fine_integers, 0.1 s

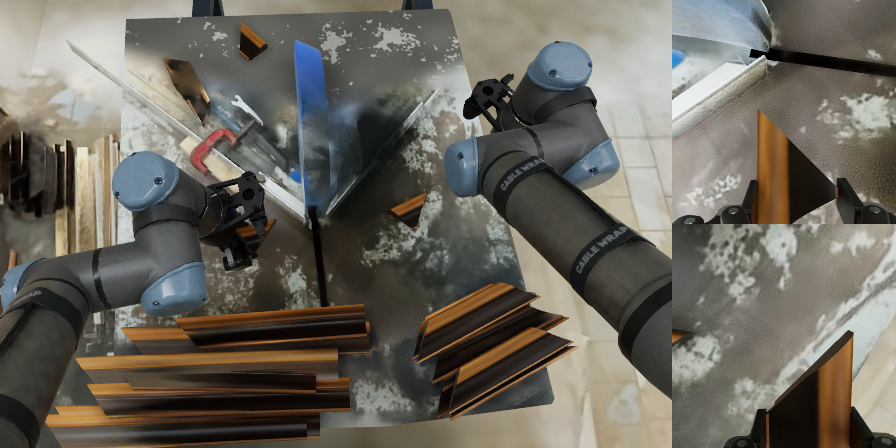R 598 -317 68, 0 0 -100, 57 -82 0, 55. L 489 140 66, 7 -30 -95, -98 -20 -1, 55. Camera 171 52 939, 36 -8 -93, -8 -100 5
59762,-31674,6755,29974,9318,-18,5539,48911,14030,6641,22680,-18498,3638,5522

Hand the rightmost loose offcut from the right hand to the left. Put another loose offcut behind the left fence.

59745,-31409,6983,30167,9228,75,1518,49182,14213,6885,22718,-18455,3642,1441
